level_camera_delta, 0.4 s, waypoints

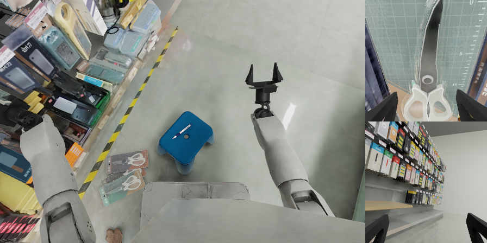R 338 630 474, -7 -54 84, 99 -15 -1, 89. L -735 657 306, -91 10 41, 41 0 91, 66. Base. Camera 1156, 0 94 34, 100 0 0

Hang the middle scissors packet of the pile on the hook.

R500500500500500500500 L501494502501500501501 B500500500
